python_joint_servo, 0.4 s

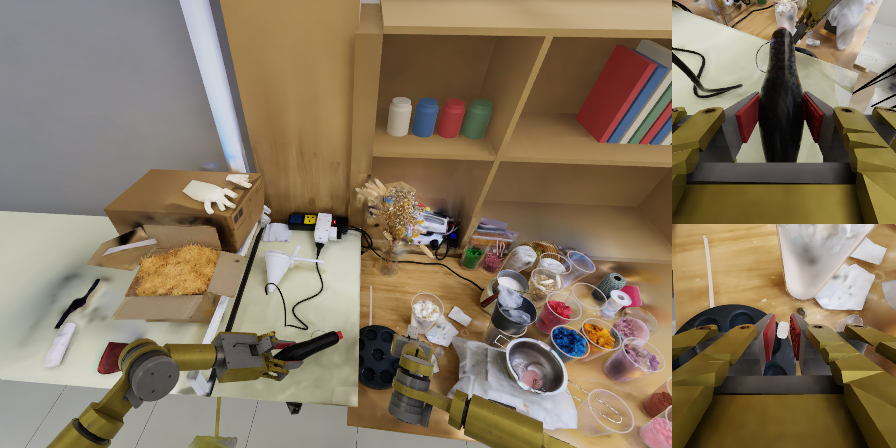R joints -88 98 -150 68 -36 -71 -93, 480 -205 56, 52 -16 -84, -29 -96 1, 16. L joints -76 -87 124 -112 -21 60 37, 390 111 173, 31 -66 -69, -91 -43 0, 44. Torso joints 375. Base. Camera 60 1 963, 71 1 -71, 0 -100 0
right.servo_j([-1.530, 1.705, -2.613, 1.179, -0.635, -1.241, -1.617])
right.gripper.move(0.016)
left.servo_j([-1.332, -1.521, 2.157, -1.958, -0.372, 1.053, 0.653])
left.gripper.move(0.044)
torso.move(0.375)
base.move(0.000, 0.000, 0.000)

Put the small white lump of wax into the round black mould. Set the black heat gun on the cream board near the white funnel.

right.servo_j([-1.564, 1.705, -2.589, 1.206, -0.662, -1.193, -1.711])
right.gripper.move(0.011)
left.servo_j([-1.217, -1.688, 2.188, -1.973, -0.081, 0.999, 0.527])
left.gripper.move(0.037)
base.move(0.000, 0.000, 0.001)
